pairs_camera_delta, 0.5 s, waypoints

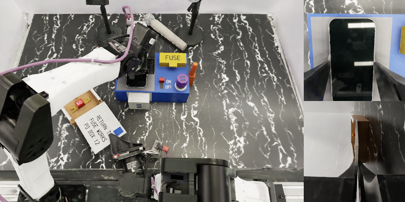R -123 119 684, -29 -83 48, 6 48 87, 4. L -53 -122 733, 1 -28 96, 100 3 0, 71. Camera 717, 0 -42 -91

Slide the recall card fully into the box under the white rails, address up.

R: position x=-4 y=+0 z=+0 rotation rx=-0.8 ry=-0.3 rz=-1.0 grip=-4 | L: position x=-1 y=+4 z=+2 rotation rx=-0.9 ry=+0.2 rz=+0.3 grip=-41
